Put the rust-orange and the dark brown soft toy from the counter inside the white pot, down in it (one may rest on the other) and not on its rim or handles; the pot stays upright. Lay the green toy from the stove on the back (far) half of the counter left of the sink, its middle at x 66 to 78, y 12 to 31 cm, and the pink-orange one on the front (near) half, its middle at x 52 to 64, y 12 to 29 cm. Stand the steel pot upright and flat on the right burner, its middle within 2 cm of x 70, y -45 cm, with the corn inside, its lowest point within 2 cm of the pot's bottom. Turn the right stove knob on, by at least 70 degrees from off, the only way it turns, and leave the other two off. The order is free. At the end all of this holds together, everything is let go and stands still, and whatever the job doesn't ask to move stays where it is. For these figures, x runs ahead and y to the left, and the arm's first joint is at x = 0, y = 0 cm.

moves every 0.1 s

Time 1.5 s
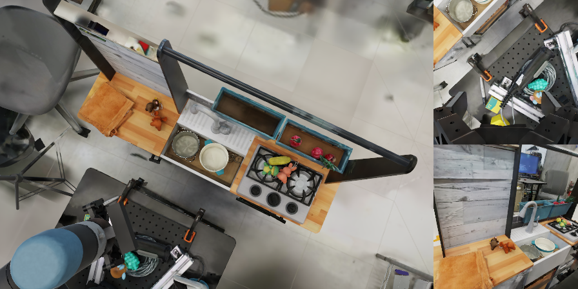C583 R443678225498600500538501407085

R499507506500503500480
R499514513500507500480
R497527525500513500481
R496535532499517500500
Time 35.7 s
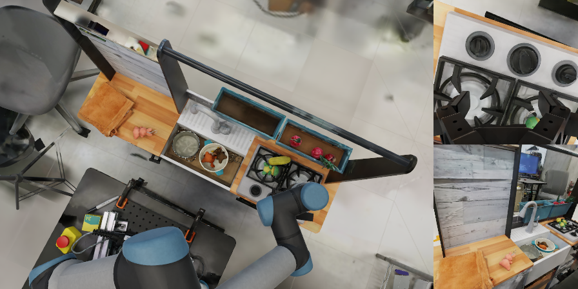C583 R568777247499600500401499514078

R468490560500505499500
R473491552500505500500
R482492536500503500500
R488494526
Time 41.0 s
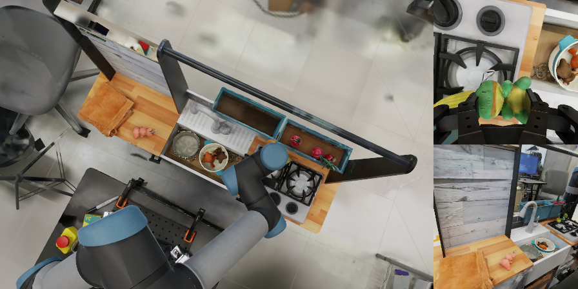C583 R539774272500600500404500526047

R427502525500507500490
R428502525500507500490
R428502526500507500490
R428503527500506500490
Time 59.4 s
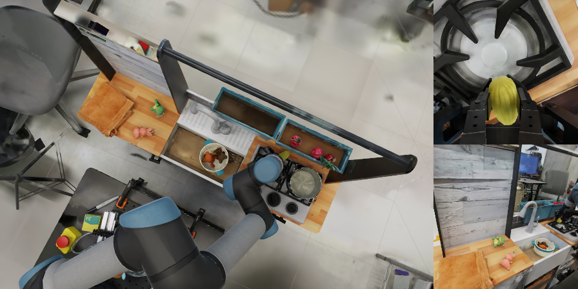C583 R563791276531593518452498588028

R500500500500500500472
R500500500500500500472
hold
R498491498
R495483497
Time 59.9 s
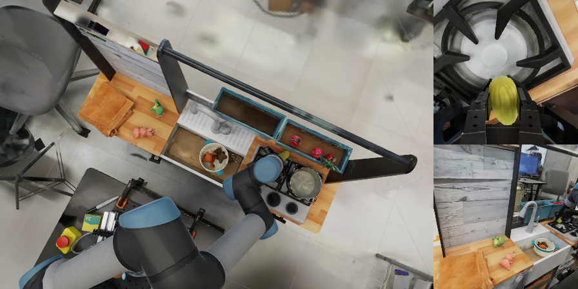C583 R562790275530594518452498588028

R489465493500501501490
R486453491499501502490
R496443481498502505490
R510443474497503508490
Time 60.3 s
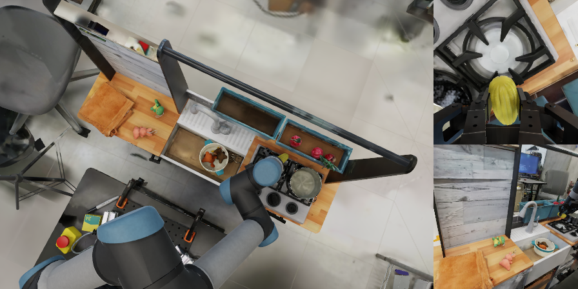C583 R559775270526595516454498589028

R535458464496504510490
R552474461496504509490
R563492460496504509490
R561502461496504509490
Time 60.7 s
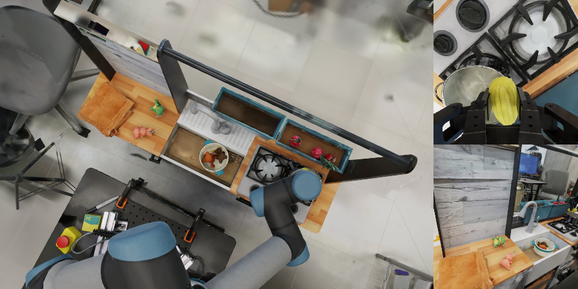C583 R577767257515598509459497591027

R539519475496503507490
R519532487497502505490
R503532498498501503490
R502523500
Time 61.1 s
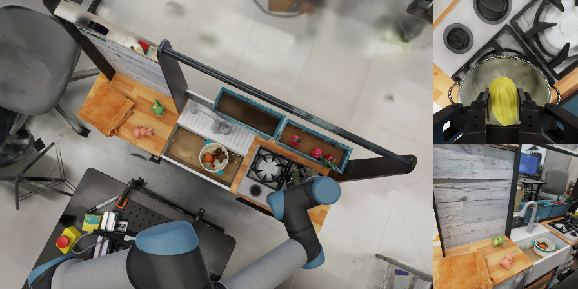C583 R584777252508599506461498592027

R501516500
R500516500
R500515501
R501514501
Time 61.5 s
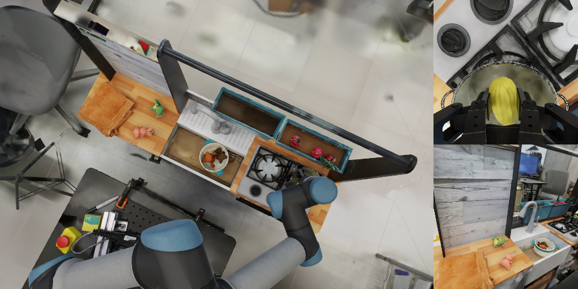C583 R584782252508600505461498592027

R501509501
R501504501
hold
hold
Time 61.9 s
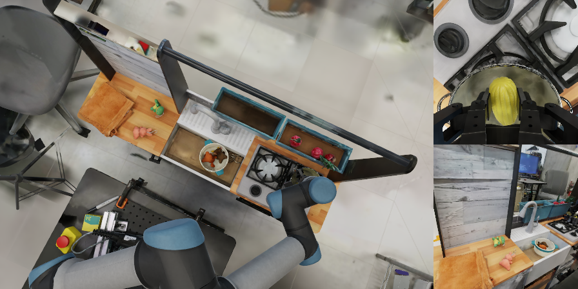C583 R584784252508600505461498592027

R500500500500500500517
R500499500500500500517
R500491500500500500517
R500483500500500500511
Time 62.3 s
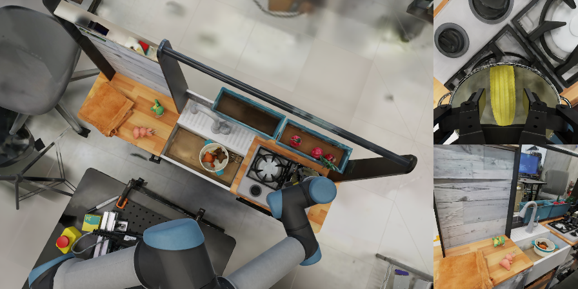C583 R584783252508600505461498592044

R500464500
R500451500
R495437491
R490433482
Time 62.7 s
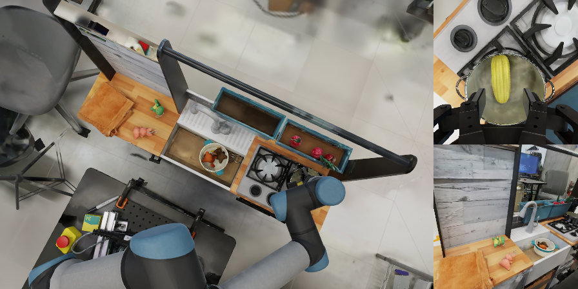C583 R583767250508600505461498592044

R485442471
R484455468
R486471472
R490478480
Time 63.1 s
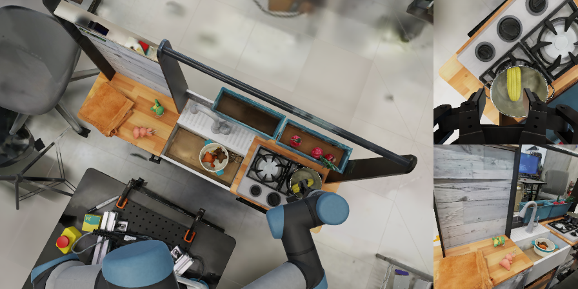C583 R578752240508600505461498592044

R496488490
R499493495
R501495499
R500496499
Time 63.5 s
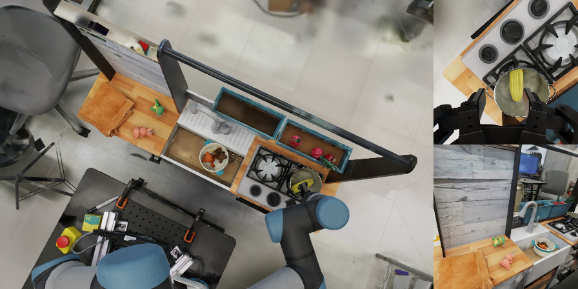C583 R577751239508600505461498592044

R500497499
hold
hold
hold
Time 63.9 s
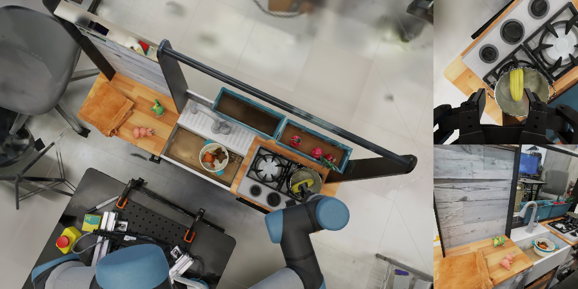C583 R577750238508600505461498592044

hold
hold
hold
hold
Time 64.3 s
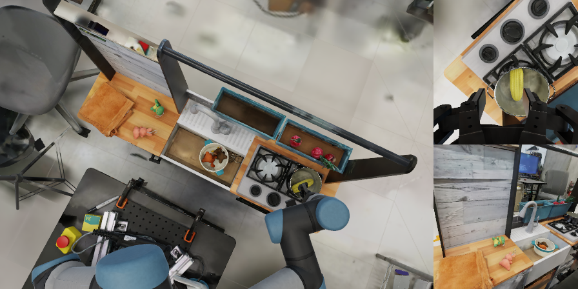C583 R577750238508600505461498592044

hold
hold
hold
hold
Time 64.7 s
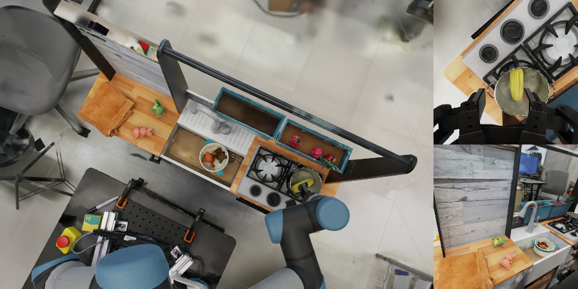C583 R577750238508600505461498592044

done
